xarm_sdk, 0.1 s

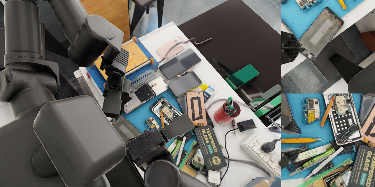R 244 -65 54, 20 0 -98, -5 -100 -1, 30. L 187 120 77, -20 -15 -97, -79 61 6, 0. Camera 136 -122 791, 21 33 -92, 85 -53 0
right.set_servo_cartesian([243.7, -64.6, 53.9, -179.7, -11.4, -3.2])
right.set_gripper_position(250)
left.set_servo_cartesian([187.0, 119.5, 76.6, 176.2, -14.0, -127.0])
left.set_gripper_position(0)

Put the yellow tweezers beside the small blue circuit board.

right.set_servo_cartesian([242.3, -64.5, 46.9, -179.7, -11.1, -3.1])
right.set_gripper_position(187)
left.set_servo_cartesian([187.3, 119.7, 76.6, 176.1, -14.0, -127.0])
